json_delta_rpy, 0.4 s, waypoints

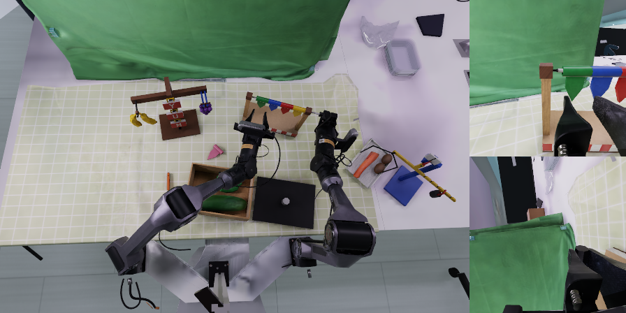R 436 -380 185, 90 -26 -34, -32 10 -94, 17. L 461 -152 151, 95 -29 -8, -29 -96 0, 35. Camera 22 1 1045, 30 -7 -95, -4 -100 6

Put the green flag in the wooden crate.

{"right": {"position": {"x": 0.0, "y": 0.1, "z": -0.1}, "grip": 0.11}, "left": {"position": {"x": 30.4, "y": -6.9, "z": -0.1}, "rotation": {"roll": 0.4, "pitch": -0.1, "yaw": 0.5}, "grip": 0.37}}
